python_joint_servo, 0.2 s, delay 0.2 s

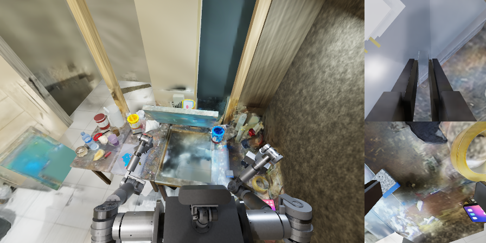R joints 137 -106 -55 -113 -55 134 -19, 376 -428 162, 0 -3 -100, -68 -73 2, 80. L joints -123 -87 114 -79 -8 103 -57, 600 409 47, 14 9 -99, 58 -81 0, 9. Camera -93 53 1243, 66 2 -75, -1 -100 -3
right.servo_j([2.389, -1.842, -0.952, -1.976, -0.959, 2.331, -0.328])
right.gripper.move(0.080)
left.servo_j([-2.153, -1.514, 1.984, -1.382, -0.138, 1.802, -0.998])
left.gripper.move(0.009)

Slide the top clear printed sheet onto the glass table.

left.servo_j([-2.160, -1.519, 1.968, -1.439, -0.152, 1.834, -1.002])
left.gripper.move(0.000)
